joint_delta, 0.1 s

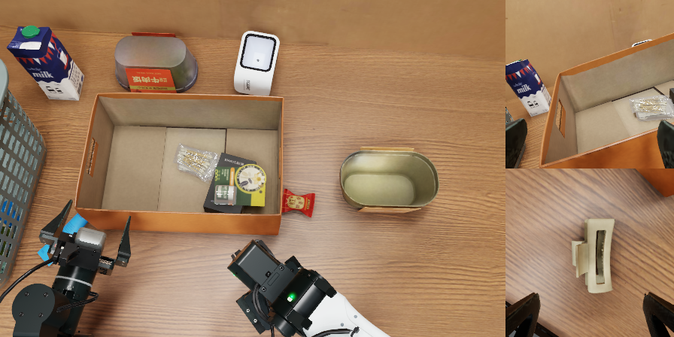R joints 53 72 41 -48 3 11, 144 -75 88, 15 12 -98, 66 -75 1, 79. L joints 2 1 1 -5 9 19, 242 230 189, 99 -13 -10, -15 -95 -28, 94. Camera 64 -44 923, 36 2 -93, 6 -100 0

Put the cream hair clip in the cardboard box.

R484581503561488486501
